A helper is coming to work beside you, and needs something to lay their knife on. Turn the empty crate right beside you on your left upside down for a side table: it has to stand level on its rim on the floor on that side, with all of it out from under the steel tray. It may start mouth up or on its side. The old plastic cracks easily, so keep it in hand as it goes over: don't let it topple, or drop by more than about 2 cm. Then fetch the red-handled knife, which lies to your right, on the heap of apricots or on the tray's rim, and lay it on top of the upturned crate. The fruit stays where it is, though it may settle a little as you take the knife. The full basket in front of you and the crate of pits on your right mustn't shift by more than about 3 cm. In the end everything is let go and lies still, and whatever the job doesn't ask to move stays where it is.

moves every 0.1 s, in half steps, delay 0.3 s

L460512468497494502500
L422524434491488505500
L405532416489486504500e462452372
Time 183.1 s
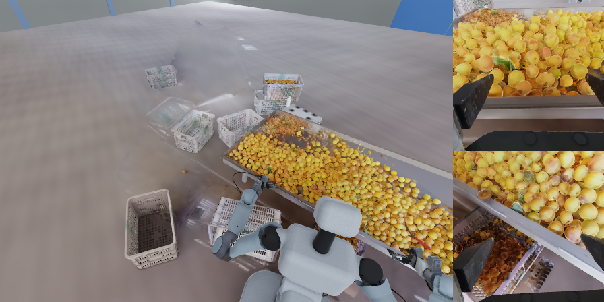C542 R739804384500559581600501500101e679773257 L583803515560526575578501437101e494814384

L407528415490486503500e463434369
L403536417489486509500
L405536416488486507500
L404536419490486506500e506430371
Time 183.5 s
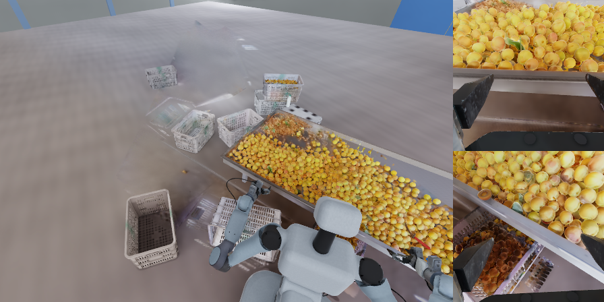C542 R739804384500559581600501500101e679773257 L569807503554531578583499444101e491809367

L404536419490486506500e508416375
L405542416490488506500
L403542417491488505500
L400544419491488505500
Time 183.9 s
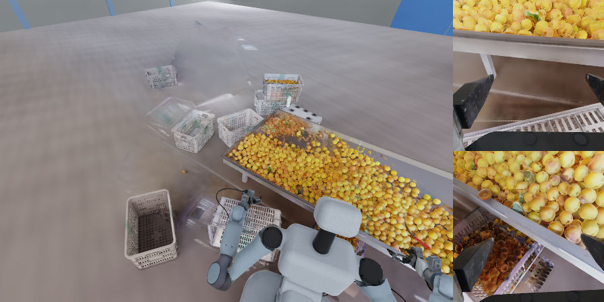C542 R739804384500559581600501500101e679773257 L550814487545539581588499452101e491798341

L397544419491488505500e543426415
L395546420491488505500e539426428
L394548418490488503500
L398552420490488503500
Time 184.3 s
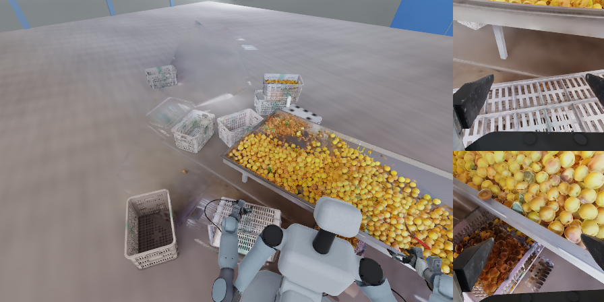C542 R739804384500559581600501500101e679773257 L532822471538544581591499458101e499784320

L400554419491488505500
L410556425491488505500e519444473
L418560430490488503500e506444483
L438568434492492502500
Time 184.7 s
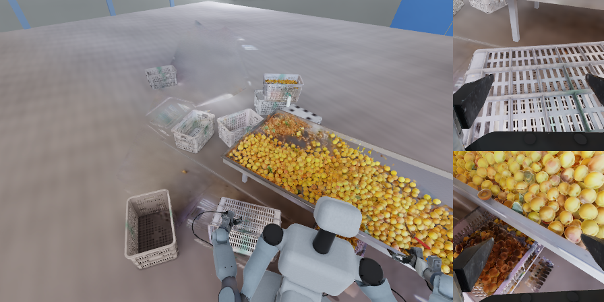C542 R739804384500559581600501500101e679773257 L512831455531549581594499465101e507773309

L447570436494494501500
L459574441496496500500e496482500
L463576445e485480506
L474586443495498499500
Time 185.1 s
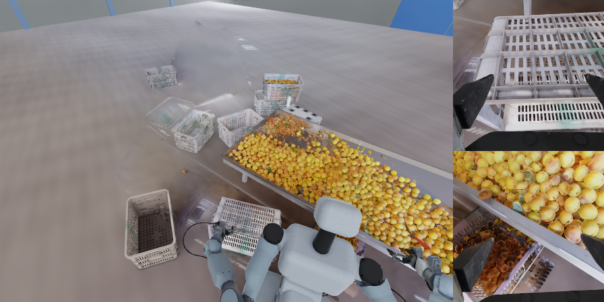C542 R739804384500559581600501500101e679773257 L498842442525553581596501470101e510765305

L480588447495496499500
L492554470e490502506
L497520488e488490507
L501504497
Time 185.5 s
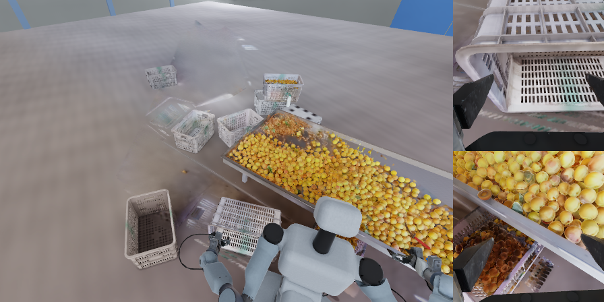C542 R739804384500559581600501500101e679773257 L492857432523555581596501472101e509764305

hold
hold
hold
hold
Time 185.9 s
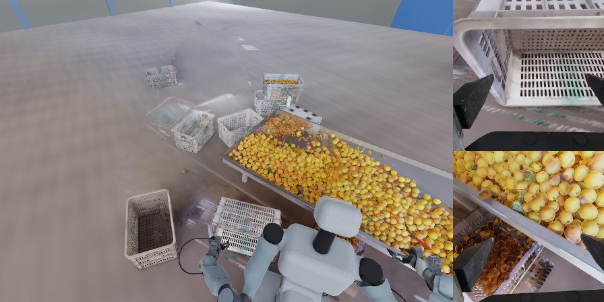C542 R739804384500559581600501500101e679773257 L491861429523555580596500473101e507765306

L501544497492500502500
L501586495484500505500
L504606495481500504500e458526536
L503606498481500504500e457526541
L504606495481500504500
L502604496481498504500
L502600499482498506500
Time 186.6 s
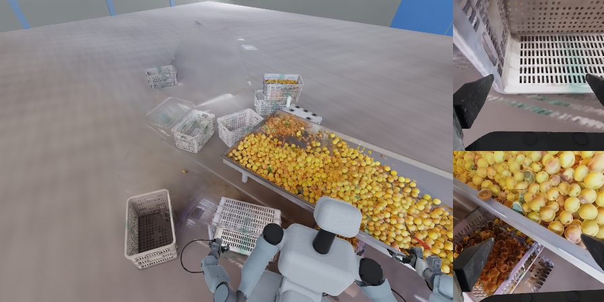C542 R739804384500559581600501500101e679773257 L491877428521564574596500473101e502769311

L502596503484500505500
L502596508485500502500
L500596512486500504500
L500592516486500504500
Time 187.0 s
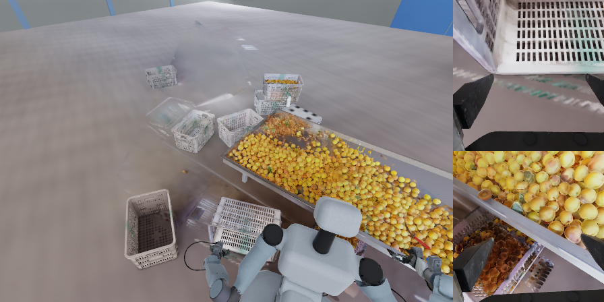C542 R739804384500559581600501500101e679773257 L491898427517574565596501474101e497777318

L501590518486500504500
L498588524486500504500
L501588525484500505500
L498552517490500503500
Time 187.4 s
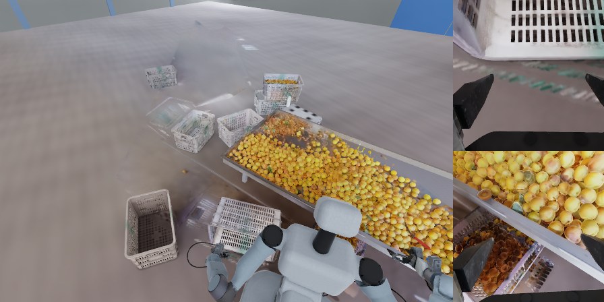C542 R739804384500559581600501500101e679773257 L491916429516580557596500473101e494788327

L502516508
hold
hold
hold
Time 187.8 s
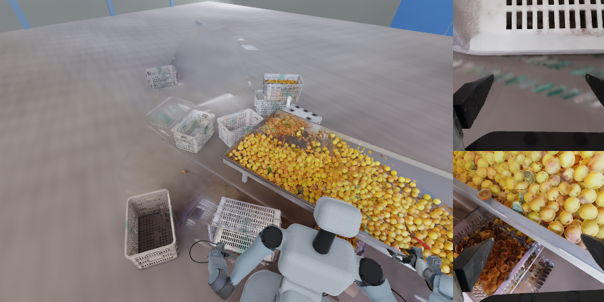C542 R739804384500559581600501500101e679773257 L491929433514585551596500473101e494797336

L506528515
L510554529
L509552536
L505540532
L504524528
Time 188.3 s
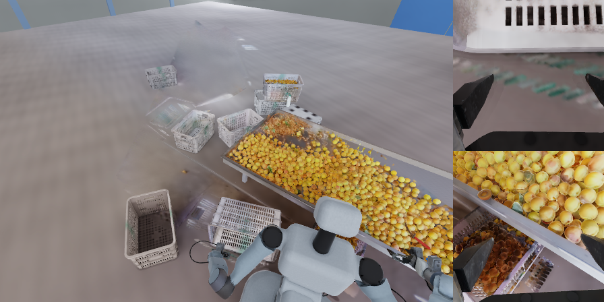C542 R739804384500559581600501500101e679773257 L491933434514585550596500473101e494800338

L508514525
L506506526
L506502526500504500500
L505498536502506499500
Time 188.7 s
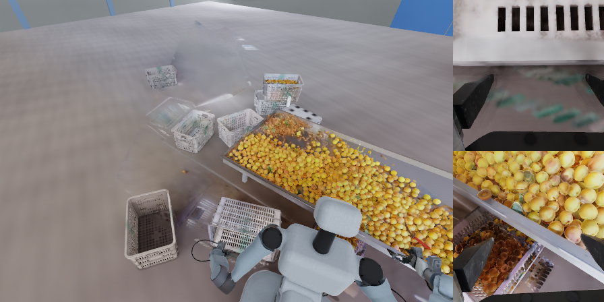C542 R739804384500559581600501500101e679773257 L493940440514585550596500474101e496807345

L506498545502508499500
L508498553502512499500
L511498558502514499500
L515498565502514499500
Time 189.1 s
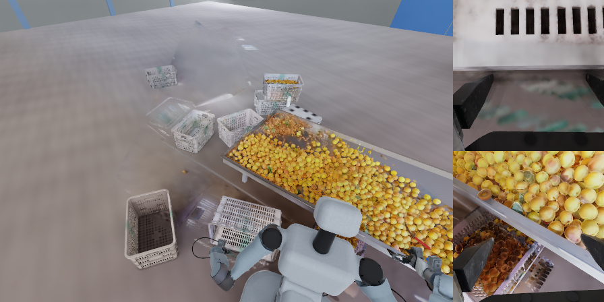C542 R739804384500559581600501500101e679773257 L493941444515586549596500471102e495808349

L517498569502516499500
L520498570502516499500
L518498566501514502500
L519498565500514500500
